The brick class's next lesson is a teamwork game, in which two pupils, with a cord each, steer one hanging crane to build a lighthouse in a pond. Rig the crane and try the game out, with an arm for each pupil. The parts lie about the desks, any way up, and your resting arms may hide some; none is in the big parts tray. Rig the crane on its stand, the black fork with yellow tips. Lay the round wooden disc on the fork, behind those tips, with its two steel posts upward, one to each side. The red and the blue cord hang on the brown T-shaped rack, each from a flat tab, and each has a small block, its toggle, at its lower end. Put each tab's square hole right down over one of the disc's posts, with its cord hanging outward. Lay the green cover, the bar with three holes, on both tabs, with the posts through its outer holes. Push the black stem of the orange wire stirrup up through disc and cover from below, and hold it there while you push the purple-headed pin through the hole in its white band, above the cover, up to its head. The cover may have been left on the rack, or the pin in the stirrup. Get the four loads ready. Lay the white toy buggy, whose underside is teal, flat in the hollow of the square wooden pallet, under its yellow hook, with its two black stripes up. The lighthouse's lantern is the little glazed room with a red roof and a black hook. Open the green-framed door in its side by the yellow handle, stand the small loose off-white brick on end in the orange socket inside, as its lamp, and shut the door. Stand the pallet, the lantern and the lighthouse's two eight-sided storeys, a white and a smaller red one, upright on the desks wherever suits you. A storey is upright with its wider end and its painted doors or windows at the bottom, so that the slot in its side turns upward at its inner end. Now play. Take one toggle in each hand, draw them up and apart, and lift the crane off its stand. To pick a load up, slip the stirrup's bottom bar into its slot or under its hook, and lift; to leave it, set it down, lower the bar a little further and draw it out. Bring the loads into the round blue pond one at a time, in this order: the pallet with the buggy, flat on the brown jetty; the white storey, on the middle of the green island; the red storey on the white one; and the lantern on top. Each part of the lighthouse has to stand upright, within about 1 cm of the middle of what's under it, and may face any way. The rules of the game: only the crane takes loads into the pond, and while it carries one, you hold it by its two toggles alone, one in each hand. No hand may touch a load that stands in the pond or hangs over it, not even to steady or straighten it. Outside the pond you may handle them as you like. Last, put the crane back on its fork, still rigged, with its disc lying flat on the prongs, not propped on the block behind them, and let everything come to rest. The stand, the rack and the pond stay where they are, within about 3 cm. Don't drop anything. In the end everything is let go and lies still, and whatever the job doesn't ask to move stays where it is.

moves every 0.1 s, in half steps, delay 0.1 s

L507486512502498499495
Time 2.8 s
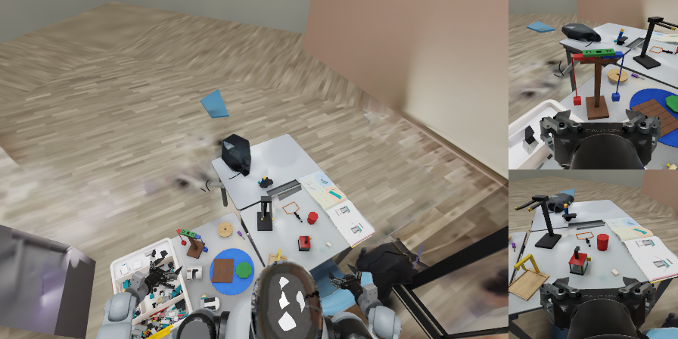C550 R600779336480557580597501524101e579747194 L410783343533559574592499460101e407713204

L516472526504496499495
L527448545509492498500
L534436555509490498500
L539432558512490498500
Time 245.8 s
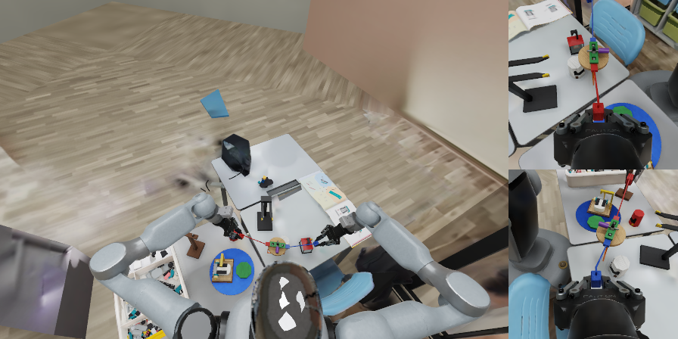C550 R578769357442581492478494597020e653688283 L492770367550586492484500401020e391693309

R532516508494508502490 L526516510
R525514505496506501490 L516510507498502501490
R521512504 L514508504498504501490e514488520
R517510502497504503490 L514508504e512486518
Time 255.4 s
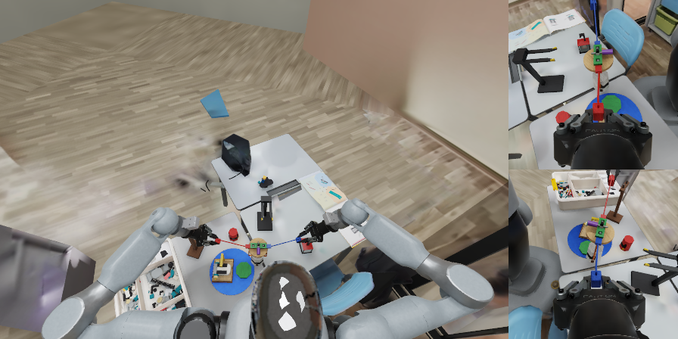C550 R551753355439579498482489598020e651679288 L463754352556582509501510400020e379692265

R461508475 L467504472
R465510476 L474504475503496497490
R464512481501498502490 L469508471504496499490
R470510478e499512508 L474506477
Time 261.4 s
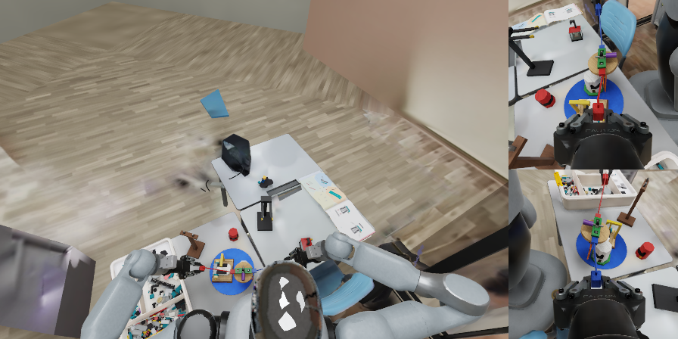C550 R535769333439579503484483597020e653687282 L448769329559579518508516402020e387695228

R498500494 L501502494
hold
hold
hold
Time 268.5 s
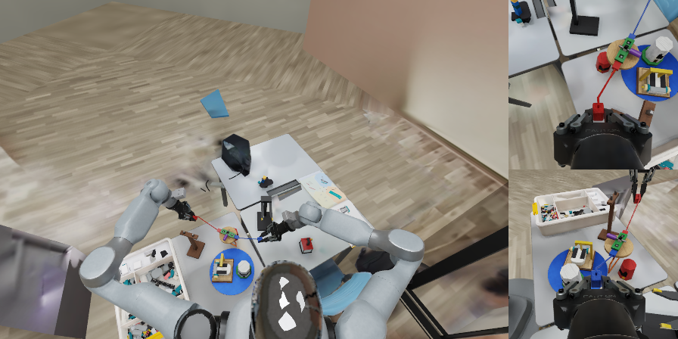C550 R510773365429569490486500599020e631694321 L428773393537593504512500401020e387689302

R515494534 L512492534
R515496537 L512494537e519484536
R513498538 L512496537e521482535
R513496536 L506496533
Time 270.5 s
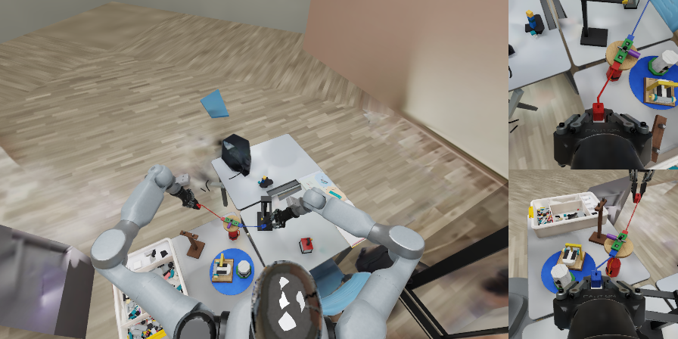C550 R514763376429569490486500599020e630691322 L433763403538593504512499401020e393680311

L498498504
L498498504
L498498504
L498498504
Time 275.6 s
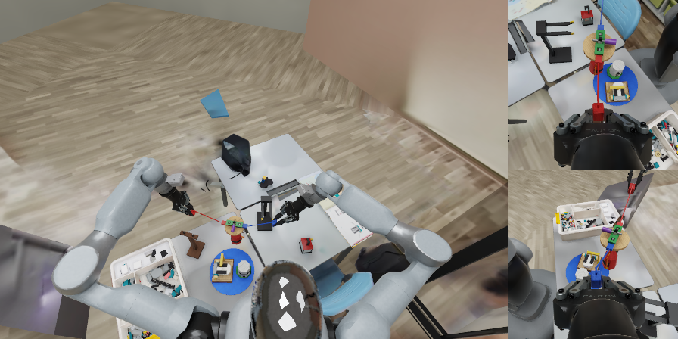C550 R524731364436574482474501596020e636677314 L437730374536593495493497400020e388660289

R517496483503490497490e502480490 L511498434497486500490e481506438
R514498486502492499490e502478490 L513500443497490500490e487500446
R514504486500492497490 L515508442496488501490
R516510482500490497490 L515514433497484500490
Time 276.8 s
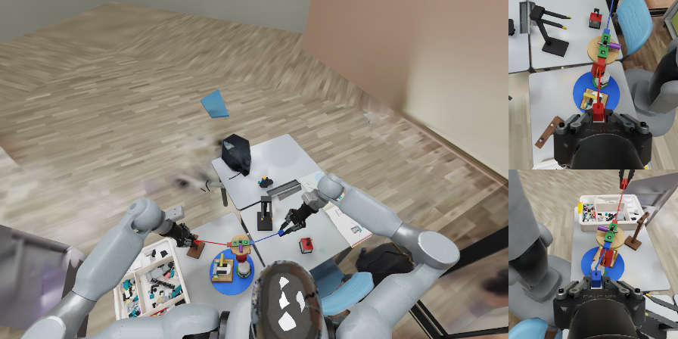C550 R531736354442577473457500590020e637673311 L445736340538593504532491405020e383668254

R508518491 L509516464496484501490
R507518492499496498490e499488498 L509514464497484500490e529442453
R505516493e497484500 L504514471497486500490e528446462
R505512496 L504512476496488501490
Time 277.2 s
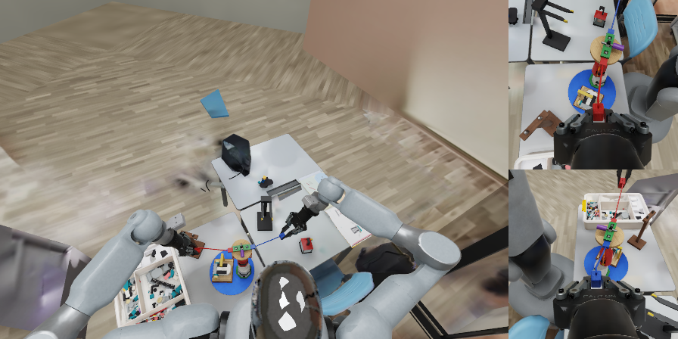C550 R532739352443577471455500589020e638672310 L446738335538592507541490409020e387660246

R503508497502500499490 L505508481497490500490
R503508497 L506506485498492501490e525458483
R503504500 L504506489e528448490
R503504500e496484498 L501506489498494501490
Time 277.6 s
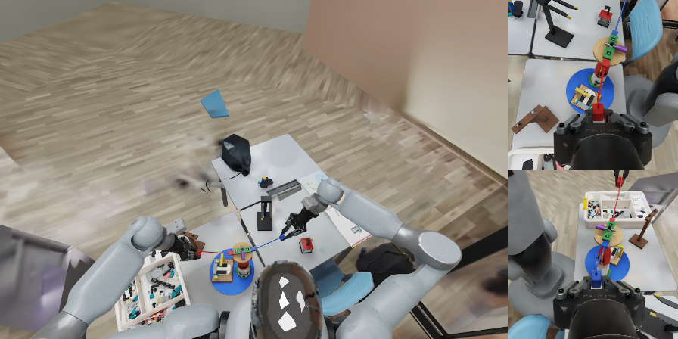C550 R533740351444578471455500589020e638671310 L447739332537593508547489412020e391653242

R503506500502500499490e496480498 L503504487497490500490
R504508499 L504504486497488500490e531456488
R502504499500500497490 L504504492497488500490e538444490
L501504492496488501490
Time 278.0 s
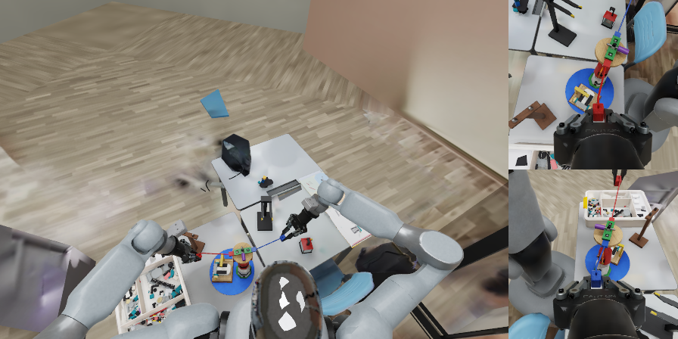C550 R533740351444578472455500589020e637669310 L448740330536593510555487417020e396646240

L502502496499492498490
Le512486498
Le510484502
hold
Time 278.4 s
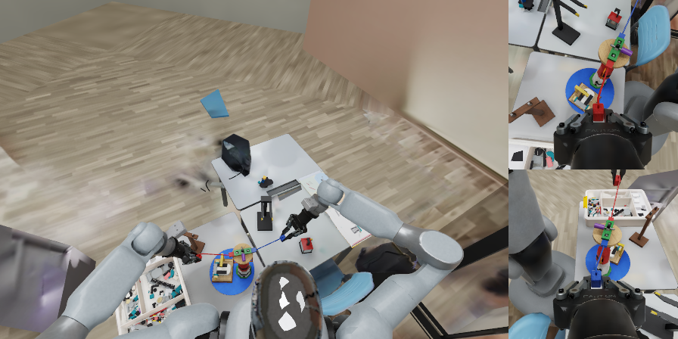C550 R533740351445578472455500589020e637669310 L448740330537592511557487419020e398643239

hold
hold
hold
hold
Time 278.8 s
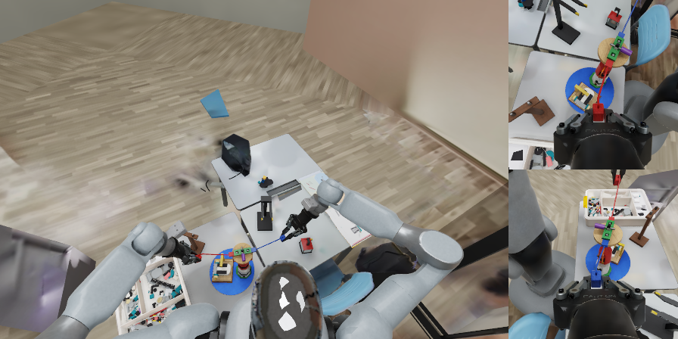C550 R533741351445578472455500589020e637669310 L448740330537592511557487419020e398642239

hold
hold
hold
hold
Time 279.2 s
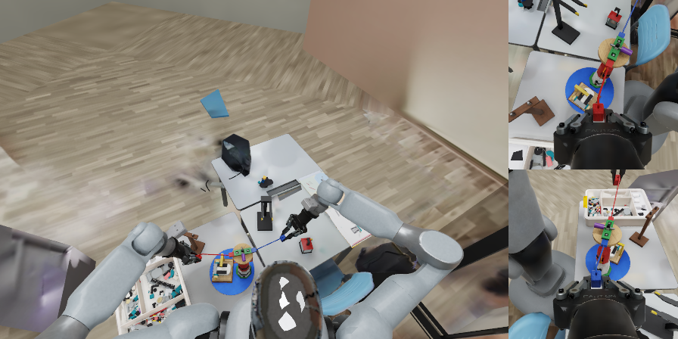C550 R533741351445578472455500589020e637669310 L448740330537592511557487419020e398642239

hold
hold
R502502499 L500502500
R502504499 L500502497
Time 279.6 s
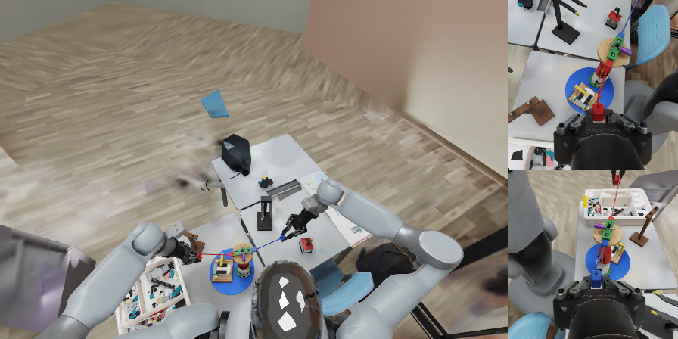C550 R533741351445579472455500589020e637669310 L448740330537592511557487419020e400641240

R502508499 L500508497e527460511
R500512497 L499512498e535448518
R499516496 L497516497
R501518494e499494498 L500516497
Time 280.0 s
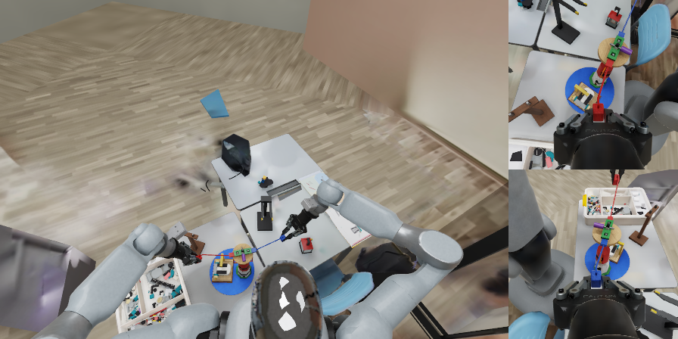C550 R533743352445579472455500589020e637669310 L448742330536592511557487419020e404634242

R501518494e499492498 L500516497e525466521
R499516496 L500516497e534454526
R499514496500500500490 L496516498
R501516494 L500516500498502501490
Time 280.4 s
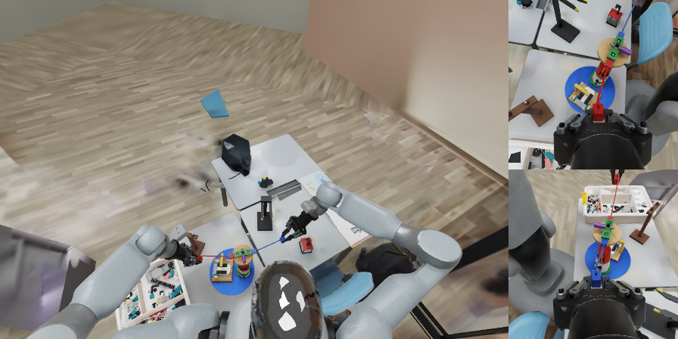C550 R533746352445579473455500590020e637669310 L448745330536592511557487419020e407630245

R500520490500504500490 L498518504498504501490e507484531
R501520489 L498518507500506500490e509482534
R502520480498506501490 L493516508500506500490
R501520479498508501490 L494516505500506500490
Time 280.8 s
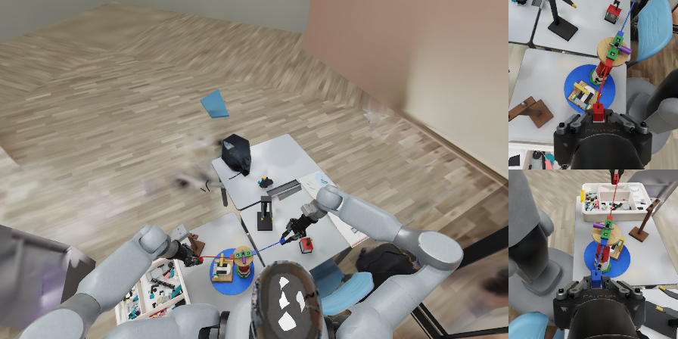C550 R534749350444579476459499591020e639670308 L448749331536593509553487416020e407628250

R502516468 L499512493
R503510462 L502508483500504500490
R504506461 L504504473e514490486
R504502466 L504502471e518488481
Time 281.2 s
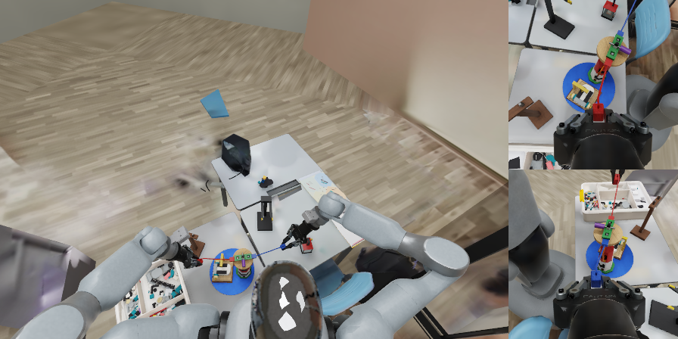C550 R534751344443579476461500592020e642671304 L448751328537593508551488415020e408628250

R502500470500502500490 L503502472
R500500482 L502500483
R500500484 L503500487
R501500486 L503500487
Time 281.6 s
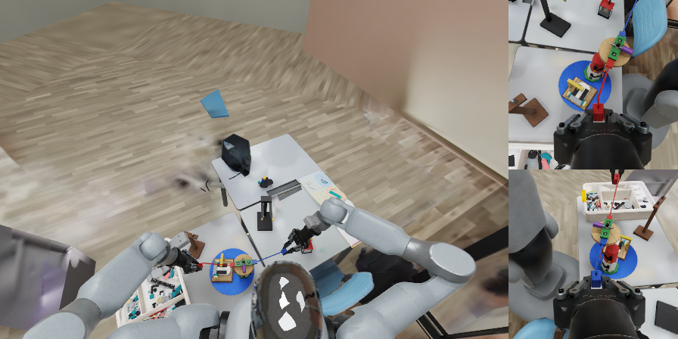C550 R535751340443579477462500592020e644672301 L448751324537593508551487415020e410627247

R502500483 L503500485
R500500484 L501500486
R500500487 L501500489
R500500487 L501500489
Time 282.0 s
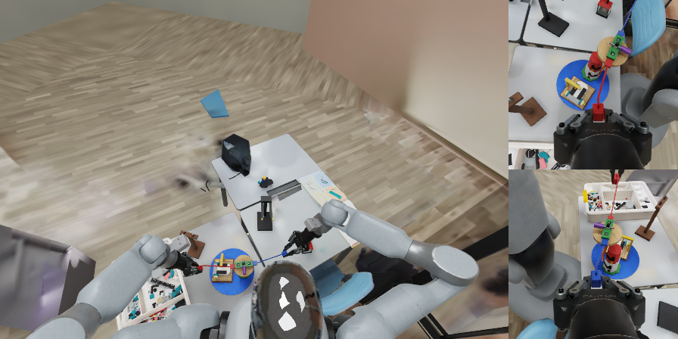C550 R535751338443579477462500592020e645672299 L449751322537593508551487415020e411626245

R500500487 L501500489
R501500492 L502500493
R499500496
hold
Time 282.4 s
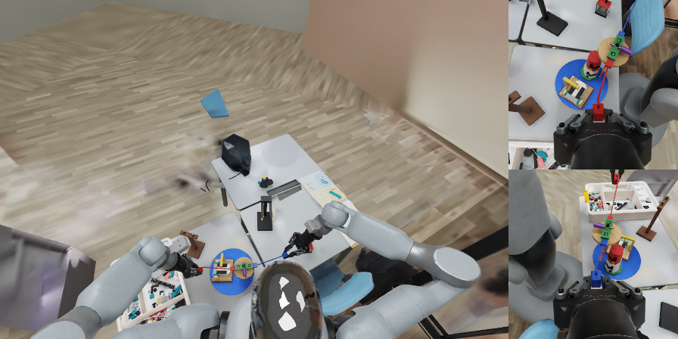C550 R535752337443579477462500592020e645672298 L449751321537593508551487415020e412626244

hold
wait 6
R502494499500506503490 L500494500
R500490497501512504490 L500490500502502499490
R502478496501516504490 L498478501
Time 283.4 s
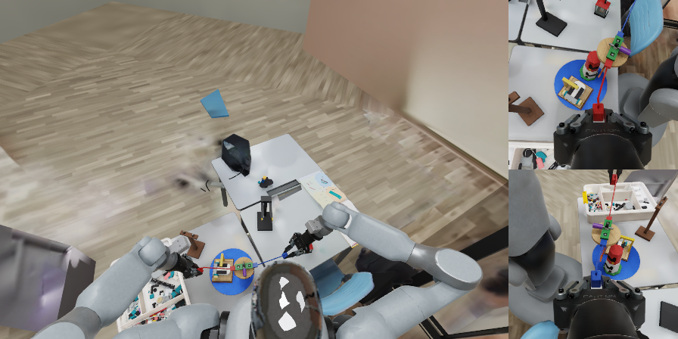C550 R535751337441578480466499594020e647673295 L449750320537592508550487415020e413626243

R501468494499516506490 L498470504502502499490
R507458499501518507490 L506460508503504500490
R516454500503520507490 L513454510504504499490
R527450504503520507490 L524452511
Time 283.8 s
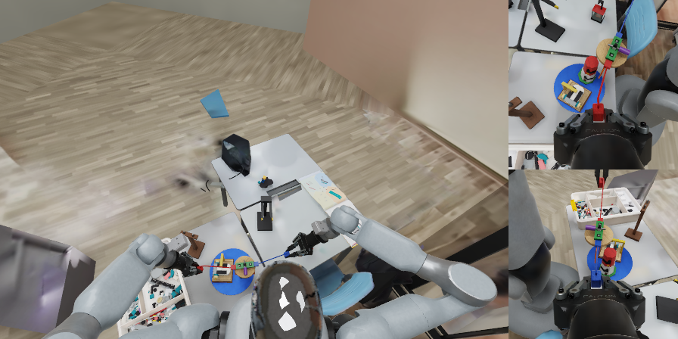C550 R538742336435575490481497598020e652677282 L452741321539592508548487413020e416625239

R534450504503520507490 L534452514503504500490
R546454509503520507490 L547458516504506499490
R554460510502520509490 L555462517504506499490
R536476509501514504490 L534478511
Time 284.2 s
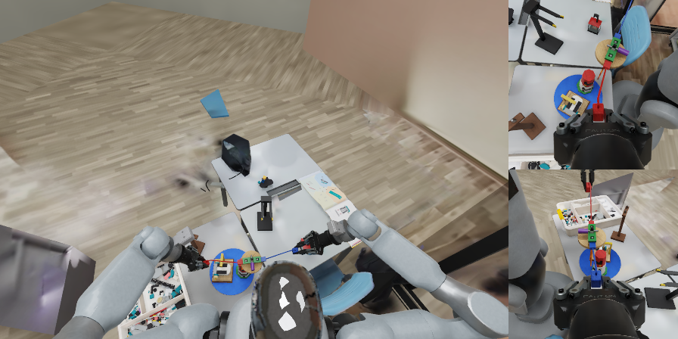C550 R547734337430572499494496600020e655682269 L461733324540591509545489412020e418623238

R541486513503512503490 L539490513
R558488515503514503490 L557492516502502499490e518476532
R552488517502514506490 L552494510e523474528
R551492518504514505490 L550500514501504502490
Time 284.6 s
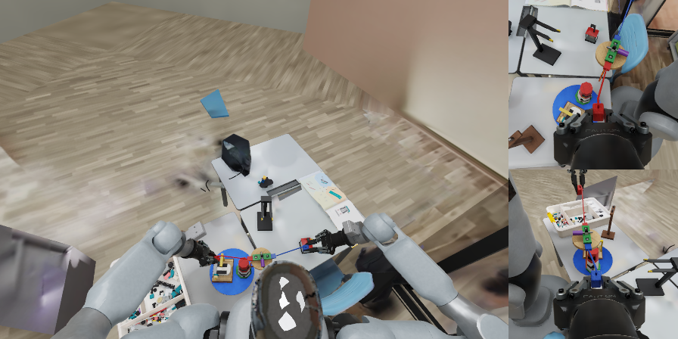C550 R557732339428570507505495600020e656690257 L472731327541591510544490411020e420620243

R560496521504514505490 L560500521503506500490
R556496521501514504490 L554502516503506500490
R554496526503514503490 L552502520e528474547
R560496529504514505490 L558502527500504500490e536468561
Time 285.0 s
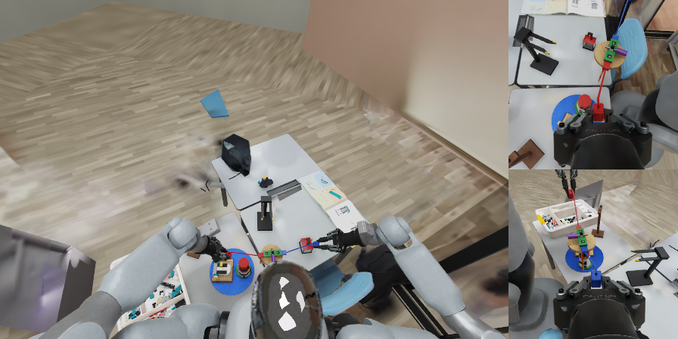C550 R567732343428568513513494599020e655694251 L482731330542590510542491410020e422617251

R553498527504512505490 L547502526503506500490
R552498532503512503490e498494488 L546500532503506500490
R554498538503512503490e499488493 L554500538502504499490
R549502535501512504490 L547498536503504497490
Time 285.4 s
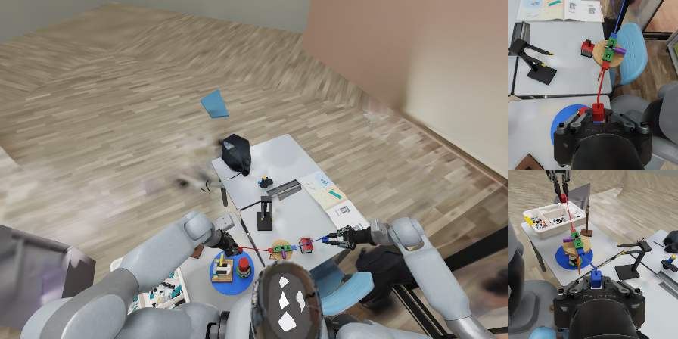C550 R578731349427565521522492597020e655695248 L493731337542590509539491408020e428613262

R547502536501510504490 L544498539504504499490
R552500545503510503490 L549500548503504500490e532488562
R547502542501510502490 L544500542502504499490
R544502542501508502490 L542498546503504497490
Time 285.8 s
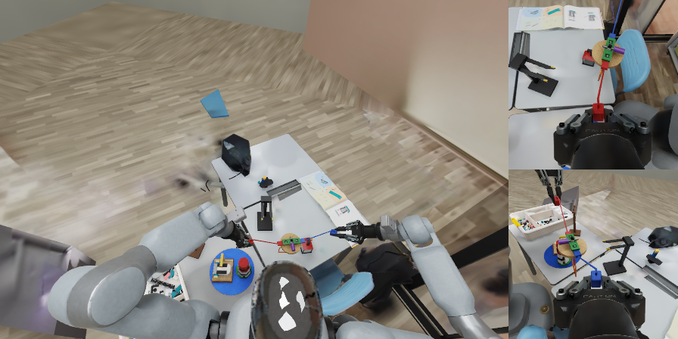C550 R588731358428563528529491595020e655693249 L503731346544589510536493407020e434611275

R547500549503508503490 L547498552504504499490
R544502544503508503490 L541498547
R545504546503508500490 L542498546502504499490
R549502551503508500490 L547500552503506497490e509514565
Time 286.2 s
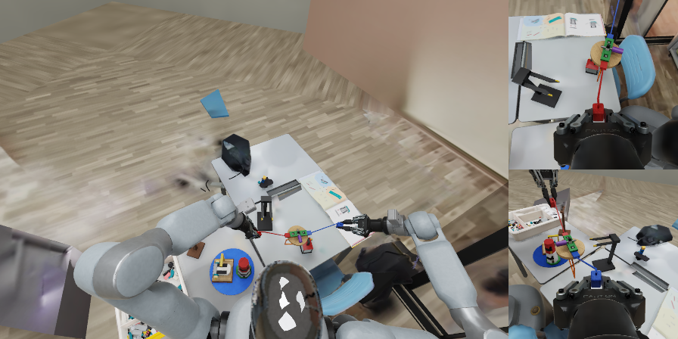C550 R597731367428562532533490594020e655691254 L512732355544589510533494406020e439611286

R542502546501506502490 L542500548503504497490e503516557
R545508546501506502490 L541504547503504497490
R547514549503504500490 L546508553
R543512540 L540508543502502499490
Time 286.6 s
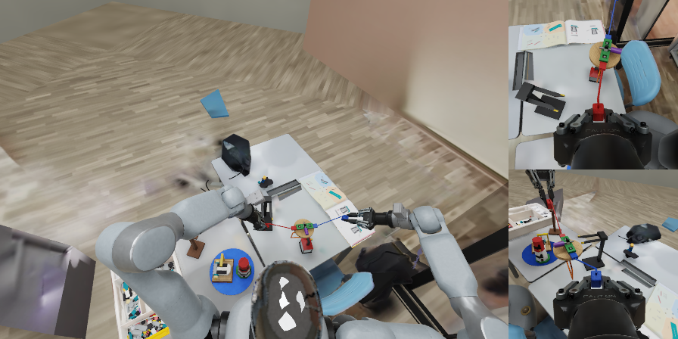C550 R604732375429560535536488593020e656689259 L519733363545589510531495405020e441614297

R541522538503504500490 L537516542504504499490e500526557
R542532543504504502490 L539530545504504499490e494536569
R531528529 L528522529
R526538523502504499490 L522528524502504499490
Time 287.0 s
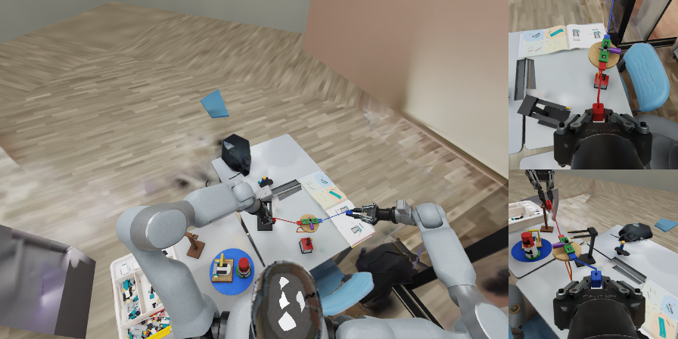C550 R611737382429559538537487592020e656688265 L526737371546588510528496404020e444619308

R525550528e499510524 L525548528503504497490
R519542518500500500490e499510521 L518538519e489536547
R516544513502500499490 L512538511502502499490e477540545
R513552513504500499490 L514546514502504496490
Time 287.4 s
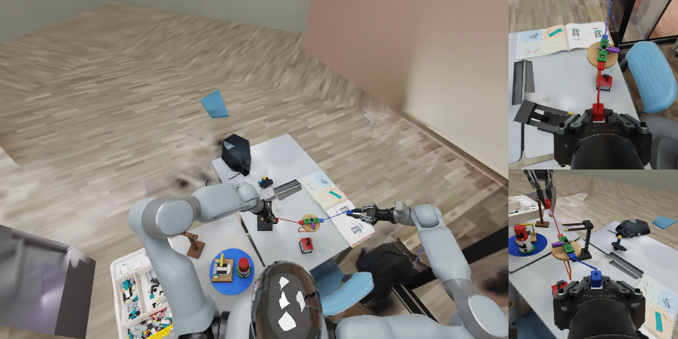C550 R615744386429559539537484591020e655688269 L530745376547587512526499404020e444624316

R509546508 L509544505
R507540502502500499490 L503534507
R504534505 L502534506503502500490e483532527
R503536500 L500534500e479534528
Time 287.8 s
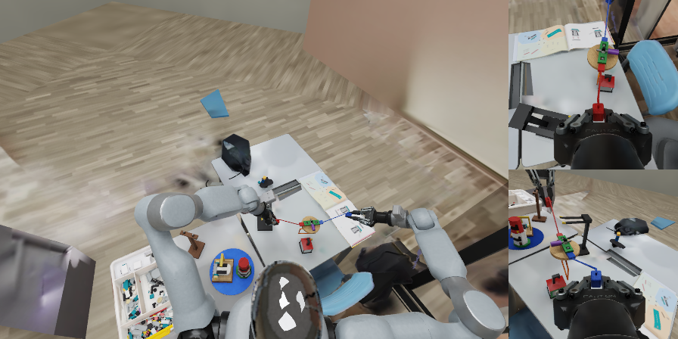C550 R616754387430559540537482591020e655689271 L531755377548587511524499403020e443630323

R503526503502498499490 L503520497
R503520503 L502516499
R503518503 L502518499500502500490
R503516500 L502516499e487520513
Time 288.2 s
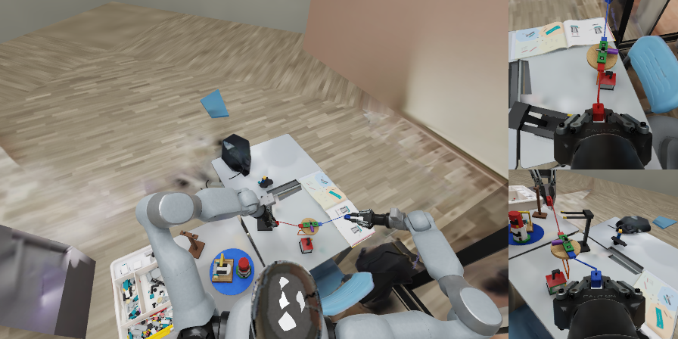C550 R616758387429559540536481591020e655689272 L531758376548587511523499403020e441634326

R503514500502500499490 L500516500e484520513
R501514502 L501512502500500497490
R501514502502498499490 L501510502500502497490
R501516502503496497490 L501512502502502499490
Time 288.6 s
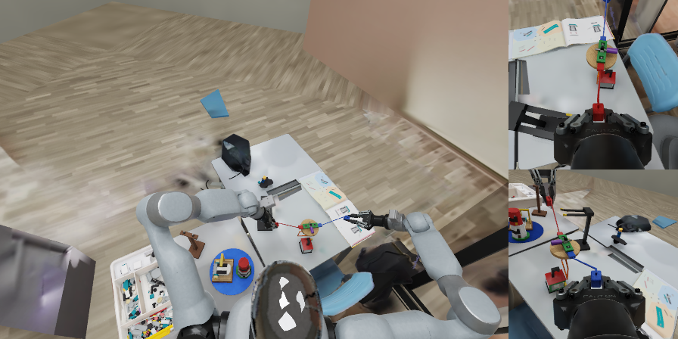C550 R616760387429558540535480591020e655690273 L531760376549587510522500402020e440636327

R501510502 L498508501
R503504500 L498504501
hold
hold
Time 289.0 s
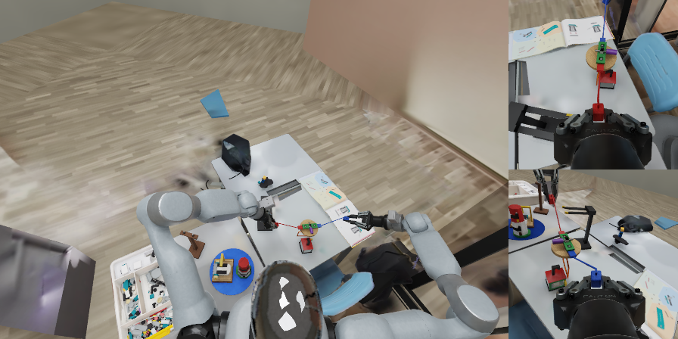C550 R616761387429559540534479592020e655690273 L531761377549587511522500402020e439637328

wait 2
R504502499 L503502497
R506502498 L506502498
R510502487 L510502490
R512502480500502500490 L512502480499502498490
R510502471 L512500470e487506500
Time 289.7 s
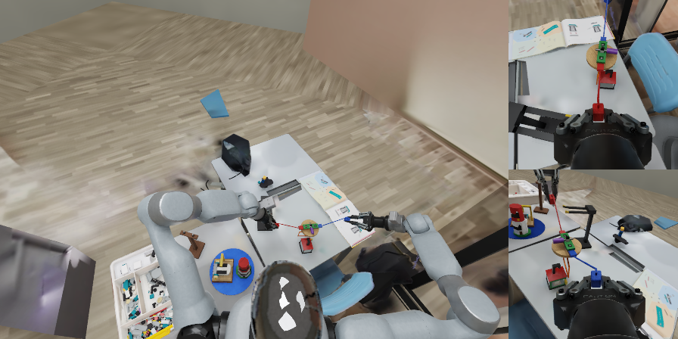C550 R618761385430559540534478591020e655690271 L532762375549587511521500402020e439637328

R502502468 L508500468e485504497
R500498472 L505498468
R500494477 L503498472
R498488488 L503488485
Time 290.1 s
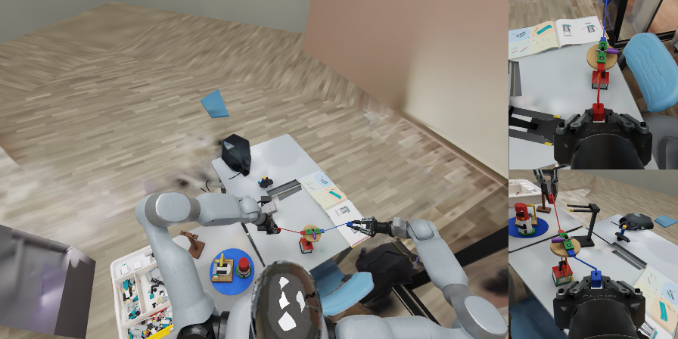C550 R619762379430559540535479591020e656690266 L533761369549586510521499402020e438637327

R499484496 L501484492
R498478501 L502480499
R500476503 L502480499
R498474504 L502476499
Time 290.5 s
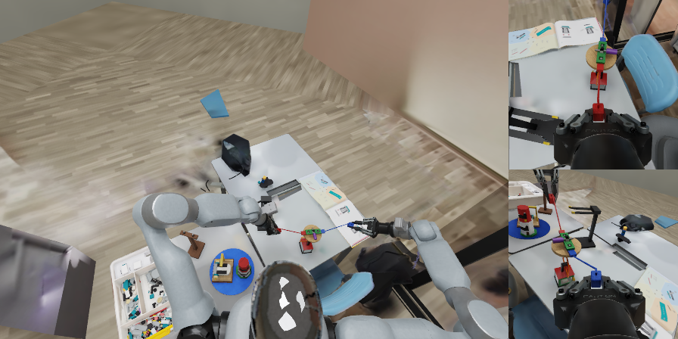C550 R619759378430559540535479591020e656690264 L533759369549586510521499402020e437635326

R497474503 L500474500
R498472501 L500474500
R501472502 L502474499
R501478502 L502480499
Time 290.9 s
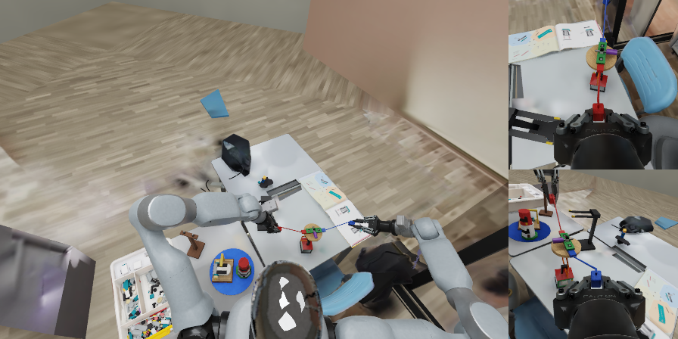C550 R619754378430559540534479592020e656690263 L534754369549586510521499402020e436633324

R501484502 L502486499
R500490503 L499494498
R500492503 L500496500
R500496503
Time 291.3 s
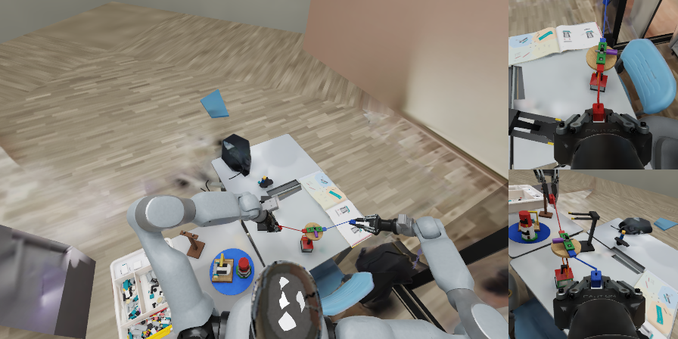C550 R619753378430559540534479592020e656690262 L534752369549586510521499402020e436632322

R500496503
R501496502
R501496502
R501496502
R501496502
R501496502
R500496503
hold
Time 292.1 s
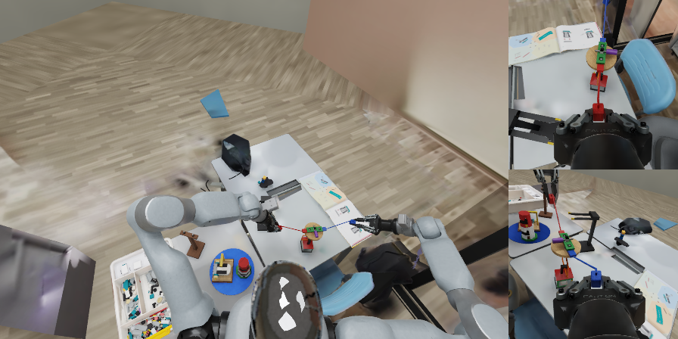C550 R619752379430559540535479591020e656690262 L534752369549586510521499402020e436632322

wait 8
L500498500
R500498500
R496494498502498499490 L496494498
R493490498 L493490498
R489482496 L489482496
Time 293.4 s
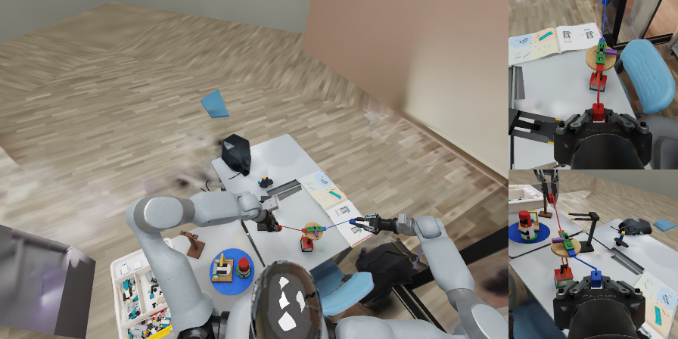C550 R618751379430559540534478591020e656690262 L533751368550586510521499402020e435631321

R488476494502498499490 L485478494e495480475
R482466491504496499490 L480470491e492474465
R478460492 L477464490
R474452490503496497490 L471456487
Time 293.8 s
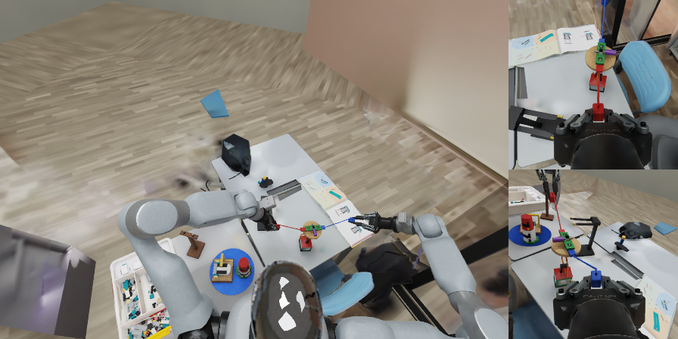C550 R615745378430559540533476592020e656690260 L530744366550586510521499402020e432628314

R467446488503494497490 L467450488501498502490
R464438488 L465444485
R461434487504496499490 L463438483
R459430487506494498490 L459436484500498500490e485468425
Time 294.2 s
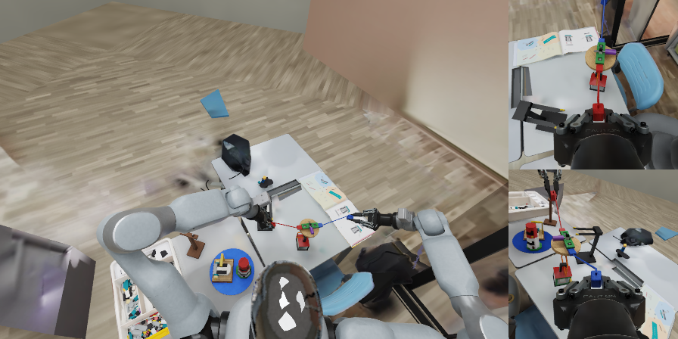C550 R608733376429559539530474592020e656690257 L523732363549587510521500402020e427623303

R456432484503494497490 L457436486e493466421
R453436484503496497490 L453442484501496502490
R453440484504494499490 L451444481
R449446482504494499490 L448450478
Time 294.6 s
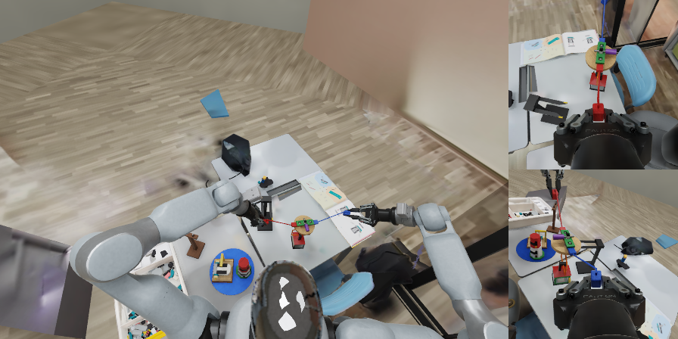C550 R598718372429559538526471592020e656690256 L512717358549587511523500403020e422619285

R445452483503494497490 L445454480500498500490e497482420
R440460479503494497490 L443464477500496500490e509480418
R437466479504494499490 L440470479
R459482484 L462488485
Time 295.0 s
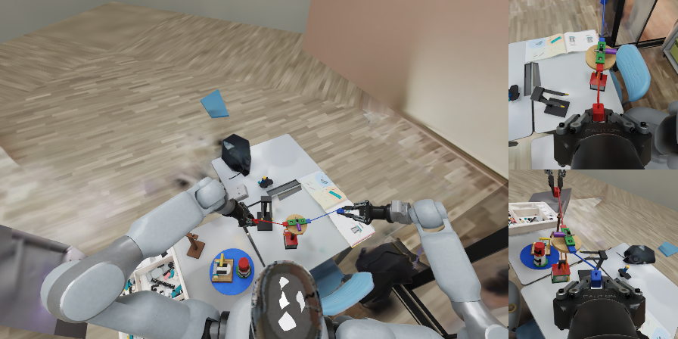C550 R586710369428559537522469592020e656690256 L501710354549587512524500403020e420617271

R459488484502496499490 L460492486500496500490e506494454
R446488482502496499490 L444490476e507494435
R456490484502494499490 L455492485
R455496483502494499490 L456498484500498500490
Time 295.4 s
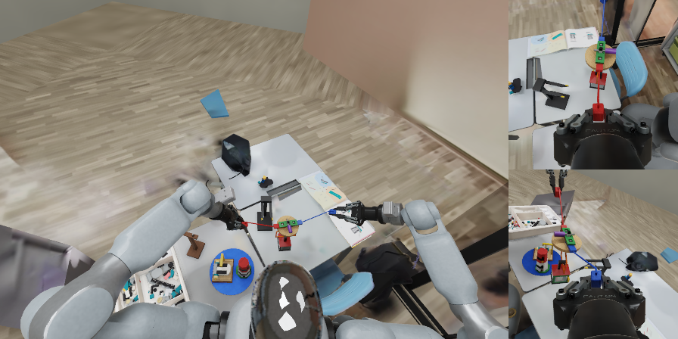C550 R578708366428559536520468593020e656690257 L493708350548587513526500403020e419618262

R444498481503496497490 L444498476500498500490e493508447
R452498482 L456498484e508500455
R451502481502494499490 L452504482500496500490
R441504481503494500490 L440506474
